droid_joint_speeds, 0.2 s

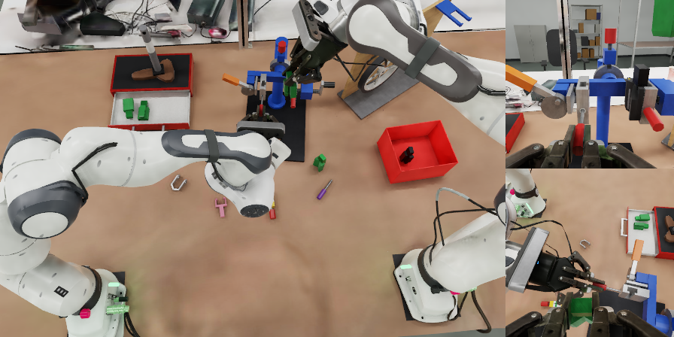R joints 31 -6 1 -104 35 111 -73, 431 -96 486, -7 58 -81, 99 12 0, 25. L joints -31 20 -40 -117 106 113 -128, 447 -30 313, 96 -13 -26, -13 -99 0, 13. Camera -164 24 1267, 41 -2 -91, -6 -100 -1

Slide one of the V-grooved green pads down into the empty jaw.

[0.00, 0.22, 0.03, 0.05, 0.07, 0.35, 0.15, 1.00, 0.00, 0.00, 0.00, 0.00, 0.00, 0.00, 0.00, 1.00]
